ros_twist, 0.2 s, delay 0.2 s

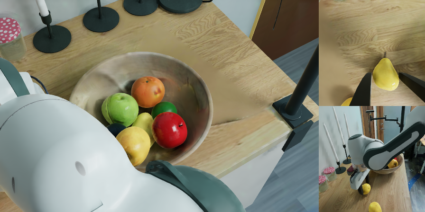R 660 43 49, -1 0 -100, -23 -97 1, 79. Camera 150 14 785, 46 -33 -83, -58 -81 0

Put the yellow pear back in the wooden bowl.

twist: {linear: {x: -0.003, y: -0.001, z: -0.017}, angular: {x: 0.00, y: 0.00, z: 0.00}}
gripper: {position: 0.076}
